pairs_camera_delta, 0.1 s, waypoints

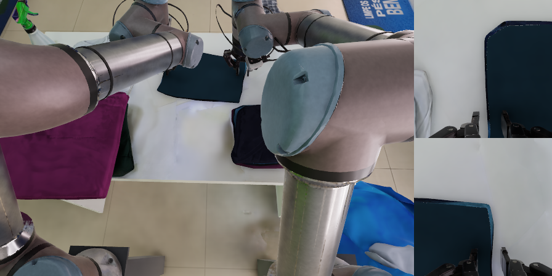R 129 -236 893, 10 43 90, 97 15 -18, 32. L -159 -241 896, -7 40 92, 98 22 -2, 31. Camera 749, -2 -41 -91

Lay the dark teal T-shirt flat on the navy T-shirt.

R: position x=+1 y=+3 z=+3 rotation rx=-0.2 ry=+0.0 rz=+0.0 grip=-1 | L: position x=-1 y=+2 z=+5 rotation rx=+0.0 ry=+0.1 rz=-0.1 grip=+1
